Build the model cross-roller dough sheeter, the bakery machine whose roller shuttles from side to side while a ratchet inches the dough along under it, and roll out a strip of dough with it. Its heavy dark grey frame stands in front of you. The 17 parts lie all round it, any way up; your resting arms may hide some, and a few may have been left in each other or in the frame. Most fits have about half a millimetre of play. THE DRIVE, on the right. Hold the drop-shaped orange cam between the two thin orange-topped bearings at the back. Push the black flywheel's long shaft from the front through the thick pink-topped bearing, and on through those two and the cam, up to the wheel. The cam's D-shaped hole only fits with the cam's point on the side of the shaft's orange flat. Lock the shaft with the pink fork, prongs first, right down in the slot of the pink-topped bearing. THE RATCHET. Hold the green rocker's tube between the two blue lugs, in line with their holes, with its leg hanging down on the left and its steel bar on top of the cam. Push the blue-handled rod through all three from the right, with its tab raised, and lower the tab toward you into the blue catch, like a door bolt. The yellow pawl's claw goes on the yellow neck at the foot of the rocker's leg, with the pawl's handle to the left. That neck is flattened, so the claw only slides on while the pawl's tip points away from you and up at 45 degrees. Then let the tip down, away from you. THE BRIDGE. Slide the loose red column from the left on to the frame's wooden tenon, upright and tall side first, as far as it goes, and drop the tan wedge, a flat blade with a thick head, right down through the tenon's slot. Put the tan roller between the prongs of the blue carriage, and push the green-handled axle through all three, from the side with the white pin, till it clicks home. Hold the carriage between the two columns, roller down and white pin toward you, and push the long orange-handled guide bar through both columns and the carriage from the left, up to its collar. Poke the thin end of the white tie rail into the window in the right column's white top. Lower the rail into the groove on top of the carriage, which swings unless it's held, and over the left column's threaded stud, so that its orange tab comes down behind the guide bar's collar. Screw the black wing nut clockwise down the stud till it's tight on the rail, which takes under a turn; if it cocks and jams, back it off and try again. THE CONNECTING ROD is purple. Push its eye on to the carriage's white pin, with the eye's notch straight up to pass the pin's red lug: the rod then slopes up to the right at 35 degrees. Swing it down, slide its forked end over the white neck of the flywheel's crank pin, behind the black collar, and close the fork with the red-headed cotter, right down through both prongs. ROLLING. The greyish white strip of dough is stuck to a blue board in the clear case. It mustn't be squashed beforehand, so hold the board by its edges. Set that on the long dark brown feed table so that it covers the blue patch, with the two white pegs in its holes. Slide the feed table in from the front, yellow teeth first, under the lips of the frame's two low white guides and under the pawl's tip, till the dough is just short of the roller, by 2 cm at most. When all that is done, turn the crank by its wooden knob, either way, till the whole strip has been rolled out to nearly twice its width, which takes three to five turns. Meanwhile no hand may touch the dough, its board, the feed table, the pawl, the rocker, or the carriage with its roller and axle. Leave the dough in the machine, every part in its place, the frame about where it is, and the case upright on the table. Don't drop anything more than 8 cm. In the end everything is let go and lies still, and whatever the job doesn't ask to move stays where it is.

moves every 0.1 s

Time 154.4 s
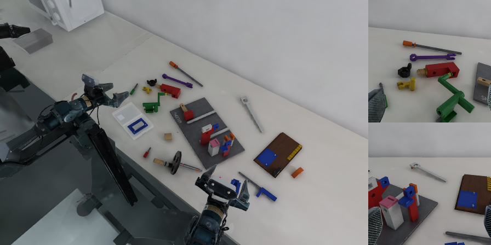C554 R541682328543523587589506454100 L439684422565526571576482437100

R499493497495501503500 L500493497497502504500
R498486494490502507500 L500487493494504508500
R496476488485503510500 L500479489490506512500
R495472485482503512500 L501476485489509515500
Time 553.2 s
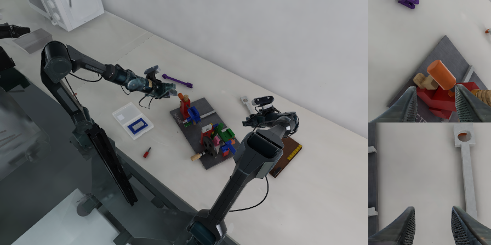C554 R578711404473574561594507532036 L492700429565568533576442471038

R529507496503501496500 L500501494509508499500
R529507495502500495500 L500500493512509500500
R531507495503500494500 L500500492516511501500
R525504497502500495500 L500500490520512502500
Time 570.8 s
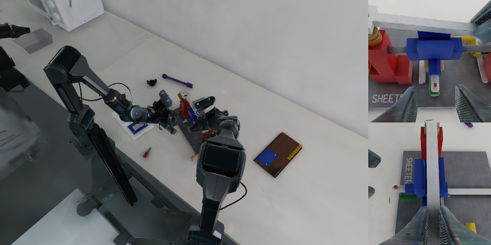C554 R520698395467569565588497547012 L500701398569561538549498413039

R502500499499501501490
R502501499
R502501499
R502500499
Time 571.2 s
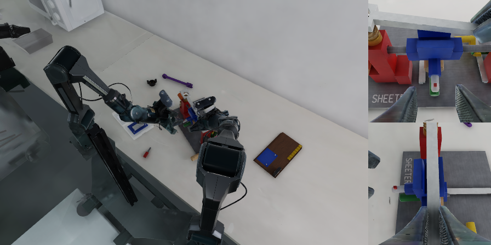C554 R521698395467569565588498547012 L500701398569561538549498413039

hold
R501501499498500499490
R501502499496500498490
R501503499495500497490
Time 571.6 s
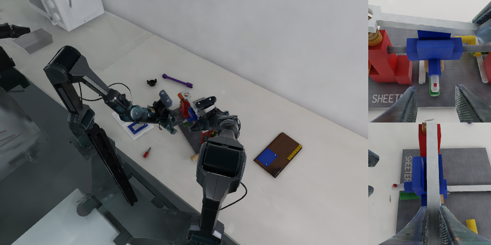C554 R521699395468571563589500546012 L500701398569561538549498413039

R501504499495499496490
R500504499497499497490
R499505499498499497490
R499505499
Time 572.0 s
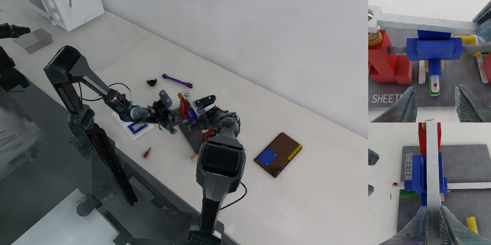C554 R521698395468573561589500546012 L500701398569561538549498413039

R499505499
R499504499
R499504500
R500504500
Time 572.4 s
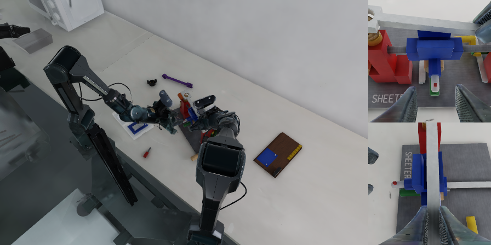C554 R521699395469573561589500546012 L500701398569561538549498413039

R500503499
R500503500
R501503500
R501503500
R501503500
R501502500
R501502500
R501502500
R501503500
R501502500
R500500500501500500490
R499498501502500500490
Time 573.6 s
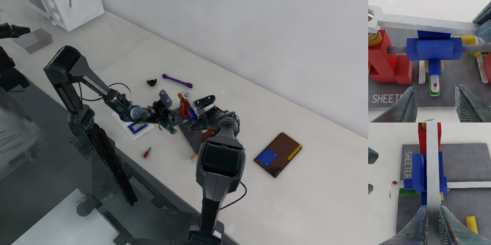C554 R521699395469573560589499546012 L500701398569561538549498413039

R499497501503500500490
R499497501505500501490
R500497501504501501490
R500497501503502502490
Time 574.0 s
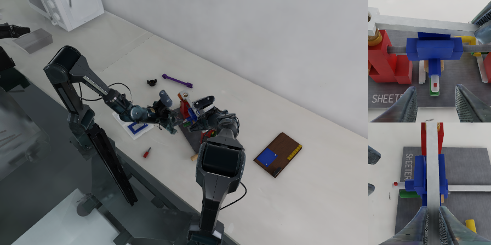C554 R521699395469572562588497548012 L500701398569561538549498413039

R499497500
R499497500
R499497500
R499498500
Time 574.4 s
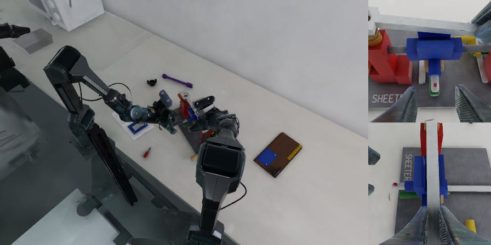C554 R521699395469571563588497548012 L500701398569561538549498413039

R500498500
R500497500
R499498500
R499498500
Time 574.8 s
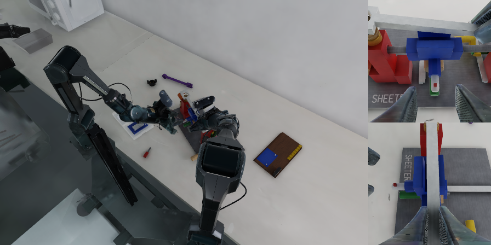C554 R521699395469571563588497547012 L500701398569561538549498413039

R499498500
R499498499
R499498499
R500498499
R501498499499501502490
R501498499
R501498499
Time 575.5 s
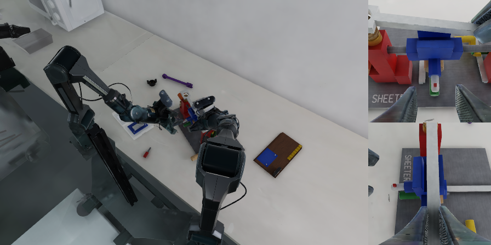C554 R521699395469571563589497546012 L500701398569561538549498413039

R501498500
R502498500
R502499500498501500490
R502500500496500499490
